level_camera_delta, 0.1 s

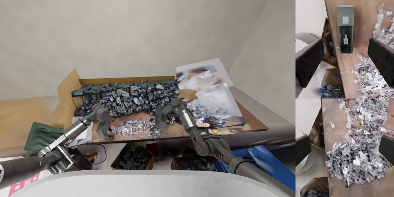R 35 732 528, -49 87 2, 3 -1 100, 94. L -328 785 472, 1 100 0, 5 0 100, 58. Base. Camera 858, 0 64 77, 100 -1 0

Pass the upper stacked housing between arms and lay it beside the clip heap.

R500500500500500500500 L498499502501502500501 B500500500
